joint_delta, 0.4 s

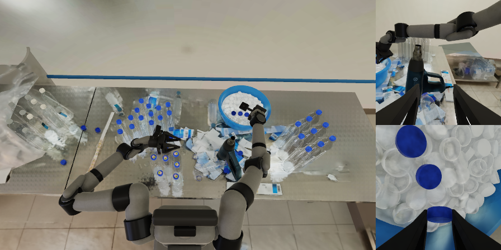R joints -46 26 -16 -46 -33 20 -51, 651 -417 105, 48 -11 -87, 72 -52 46, 28. L joints -21 74 -33 -128 66 -7 -58, 367 36 292, -7 -100 4, -99 8 12, 39. Camera -90 3 1229, 51 -1 -86, 1 -100 2

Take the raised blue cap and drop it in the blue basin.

R502490519505481491499512 L500500500500500500500501
